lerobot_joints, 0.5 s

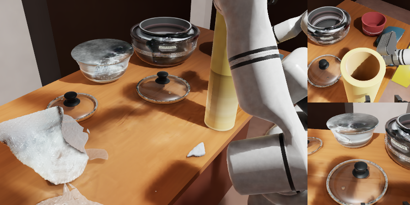R joints 15 84 -50 -120 -115 -93 182, 430 -315 160, 78 22 -58, 27 -96 0, 62. L joints -144 -68 103 46 87 111 -212, 242 -134 430, 40 -48 -78, -78 -63 -1, 44. Camera -81 572 630, 57 -61 -55, -73 -68 0
{"right_j1.pos": 15.2, "right_j2.pos": 84.2, "right_j3.pos": -50.3, "right_j4.pos": -119.8, "right_j5.pos": -114.8, "right_j6.pos": -93.4, "right_j7.pos": 181.9, "right_grip.pos": 100, "left_j1.pos": -144.2, "left_j2.pos": -68.4, "left_j3.pos": 103.4, "left_j4.pos": 46.1, "left_j5.pos": 87.3, "left_j6.pos": 110.6, "left_j7.pos": -212.3, "left_grip.pos": 72}

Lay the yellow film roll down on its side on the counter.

{"right_j1.pos": 15.2, "right_j2.pos": 84.2, "right_j3.pos": -50.3, "right_j4.pos": -119.8, "right_j5.pos": -114.8, "right_j6.pos": -93.4, "right_j7.pos": 181.9, "right_grip.pos": 100, "left_j1.pos": -149.5, "left_j2.pos": -71.3, "left_j3.pos": 105.6, "left_j4.pos": 39.7, "left_j5.pos": 89.9, "left_j6.pos": 109.0, "left_j7.pos": -212.7, "left_grip.pos": 73}
